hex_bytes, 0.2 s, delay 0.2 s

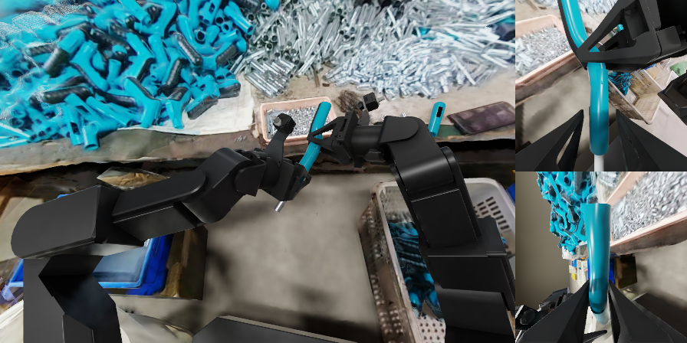R 88 422 312, -76 49 43, 52 85 -7, 26. L 45 439 242, 65 69 32, 67 -33 -66, 47. Camera 1149, -7 86 50, 100 8 0

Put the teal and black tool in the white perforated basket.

80180E8097FA7FF80CFFF7F87FD7647FF7EE7FD7B3
